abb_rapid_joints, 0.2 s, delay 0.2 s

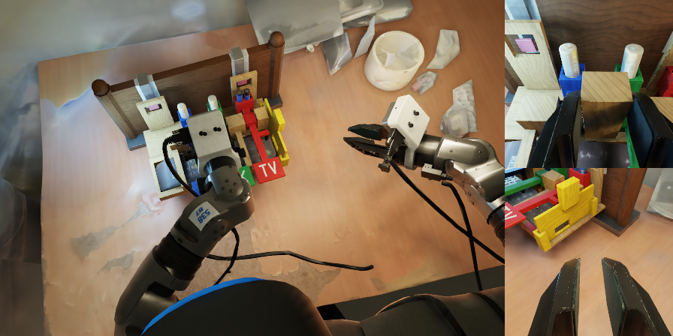R joints 16 -76 -5 2 65 -6 43, 262 -266 134, 71 56 -42, 62 -79 -1, 15. L joints -58 5 -46 9 -58 28 69, 379 -56 121, 91 -8 -40, -9 -100 0, 30. Camera 90 -14 687, 32 -14 -94, -40 -92 0
T_ROB_R: MoveAbsJ [16.3,-76.1,-5.5,1.5,65.3,-6.3,42.8], vmax, fine, tool0;
T_ROB_R: g_MoveTo 15.4;
T_ROB_L: MoveAbsJ [-58.2,5.1,-46.4,9.5,-57.6,28.4,69.3], vmax, fine, tool0;
T_ROB_L: g_MoveTo 29.9;

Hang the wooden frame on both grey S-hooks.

T_ROB_R: g_MoveTo 15.3;
T_ROB_L: MoveAbsJ [-60.9,4.4,-45.4,14.7,-57.4,26.6,65.5], vmax, fine, tool0;
T_ROB_L: g_MoveTo 0.0;
